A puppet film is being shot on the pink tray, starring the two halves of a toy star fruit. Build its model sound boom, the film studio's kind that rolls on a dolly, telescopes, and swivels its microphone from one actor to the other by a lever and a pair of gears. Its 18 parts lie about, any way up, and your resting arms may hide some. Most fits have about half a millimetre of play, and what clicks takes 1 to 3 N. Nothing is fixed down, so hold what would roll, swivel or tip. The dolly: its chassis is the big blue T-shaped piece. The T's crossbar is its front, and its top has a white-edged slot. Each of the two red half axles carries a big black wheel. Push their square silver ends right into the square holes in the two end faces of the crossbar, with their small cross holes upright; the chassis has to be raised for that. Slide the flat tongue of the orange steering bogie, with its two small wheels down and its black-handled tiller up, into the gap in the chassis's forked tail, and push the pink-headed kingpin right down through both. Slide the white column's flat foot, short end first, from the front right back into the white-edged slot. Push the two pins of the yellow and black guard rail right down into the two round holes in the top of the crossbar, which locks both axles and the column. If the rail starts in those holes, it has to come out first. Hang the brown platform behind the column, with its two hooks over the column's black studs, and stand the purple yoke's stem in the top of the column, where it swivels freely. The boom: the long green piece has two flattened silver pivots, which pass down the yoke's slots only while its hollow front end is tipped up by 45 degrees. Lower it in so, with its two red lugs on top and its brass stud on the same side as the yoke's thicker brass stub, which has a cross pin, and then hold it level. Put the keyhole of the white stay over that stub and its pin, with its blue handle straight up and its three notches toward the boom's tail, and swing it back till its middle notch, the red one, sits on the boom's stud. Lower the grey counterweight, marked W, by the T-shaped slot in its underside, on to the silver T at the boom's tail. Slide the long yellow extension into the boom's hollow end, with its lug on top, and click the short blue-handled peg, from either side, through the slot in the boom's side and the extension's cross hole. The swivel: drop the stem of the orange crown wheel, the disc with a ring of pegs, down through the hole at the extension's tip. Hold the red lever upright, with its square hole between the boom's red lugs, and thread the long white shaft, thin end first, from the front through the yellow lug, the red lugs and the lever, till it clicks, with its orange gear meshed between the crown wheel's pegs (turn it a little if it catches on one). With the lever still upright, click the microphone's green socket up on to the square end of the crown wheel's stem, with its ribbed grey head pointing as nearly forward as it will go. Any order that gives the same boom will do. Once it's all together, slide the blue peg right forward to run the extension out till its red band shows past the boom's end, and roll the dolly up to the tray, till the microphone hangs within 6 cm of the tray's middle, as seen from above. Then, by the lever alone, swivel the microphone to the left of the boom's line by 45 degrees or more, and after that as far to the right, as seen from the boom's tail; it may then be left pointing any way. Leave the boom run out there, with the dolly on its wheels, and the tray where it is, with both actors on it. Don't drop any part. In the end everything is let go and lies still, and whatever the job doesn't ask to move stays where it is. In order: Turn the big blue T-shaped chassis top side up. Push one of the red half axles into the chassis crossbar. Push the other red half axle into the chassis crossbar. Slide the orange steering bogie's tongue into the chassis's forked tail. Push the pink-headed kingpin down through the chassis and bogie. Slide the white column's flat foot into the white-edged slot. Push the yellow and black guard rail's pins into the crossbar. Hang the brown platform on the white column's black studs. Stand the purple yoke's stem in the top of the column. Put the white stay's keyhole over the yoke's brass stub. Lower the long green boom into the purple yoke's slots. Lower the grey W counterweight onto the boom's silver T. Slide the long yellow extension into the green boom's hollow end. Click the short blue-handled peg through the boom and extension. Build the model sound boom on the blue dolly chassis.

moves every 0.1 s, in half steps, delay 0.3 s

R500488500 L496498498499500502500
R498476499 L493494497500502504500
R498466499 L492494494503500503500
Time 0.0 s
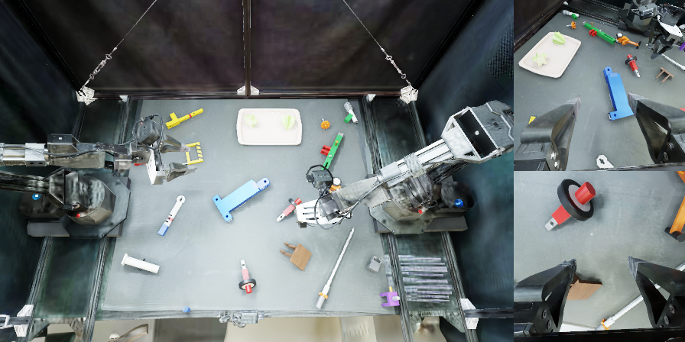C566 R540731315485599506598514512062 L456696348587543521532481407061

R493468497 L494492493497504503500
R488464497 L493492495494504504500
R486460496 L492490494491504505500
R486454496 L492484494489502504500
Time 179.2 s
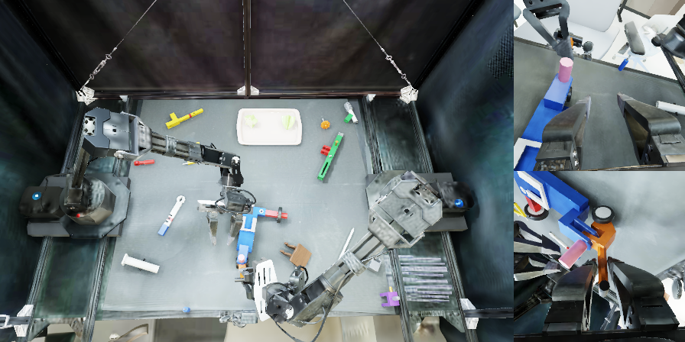C566 R489726279448572547506558418011 L474721295490540409409460493034

L439506491522488536500
L440508492524488536500
L439508491524486536500
L440510492522488536500
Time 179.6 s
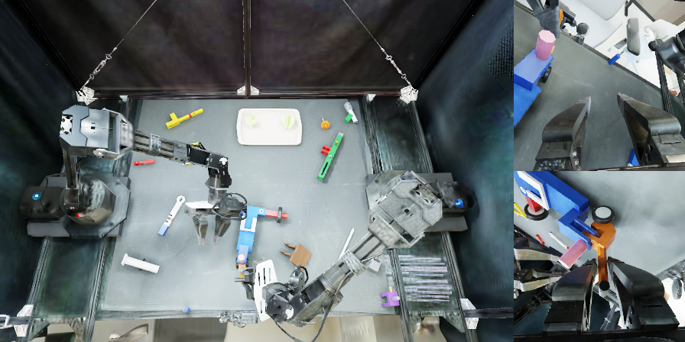C566 R489726279448572547506558418011 L465722295488549414422442477034

L439512491522488536500
L440514494524488536500
L440514494524488536500
L440516494522488536500
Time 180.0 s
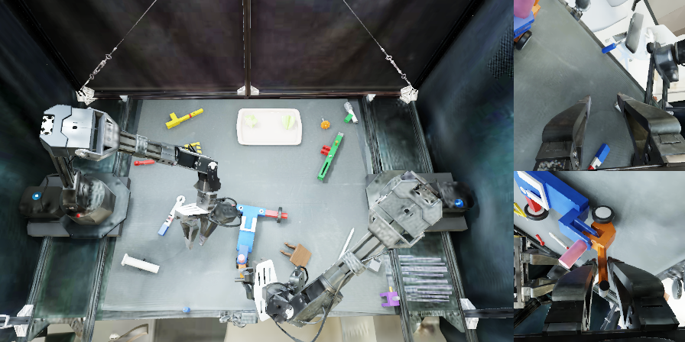C566 R489726279448572547506558418011 L457722294485556419438431464034

L440516494522488536500
L440518494523488538500
L440518494523488538500
L437520495523488538500
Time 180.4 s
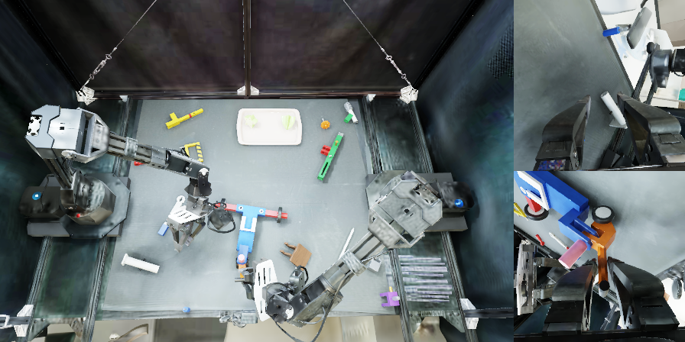C566 R489726279448572547506558418011 L447724293478563425462424447034

L441518494522488536500
L456514496514494523500
L460514496513496521500
L462512497513494521500
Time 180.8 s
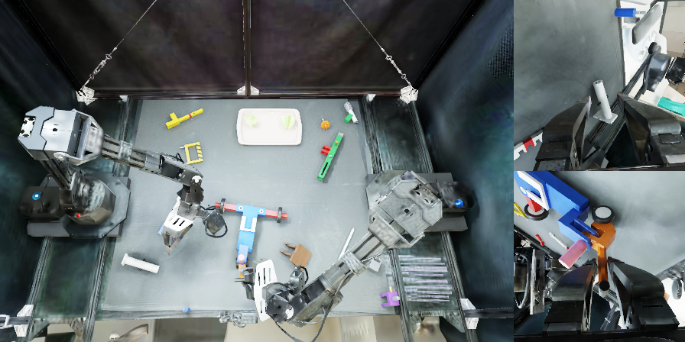C566 R489726279448572547506558418011 L438727293471566431486425435034

L460512496513496521500
L470510498510498513500
L474510495506502507500
L474512495
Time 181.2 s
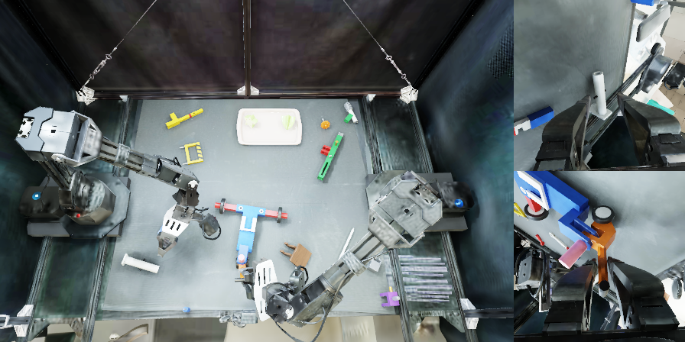C566 R489726279448572547506558418011 L433728292465567434500430429034

L475512493
L475512493501502503500
L473512493
L476510494
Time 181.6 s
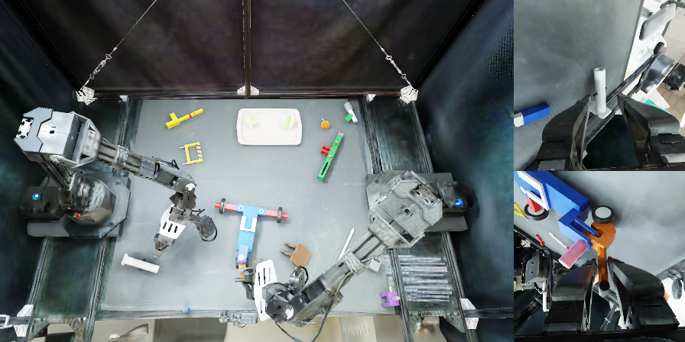C566 R489726279448572547506558418011 L430729292463567435504432427034

L483508495
L486506496
L488504497
L487504499
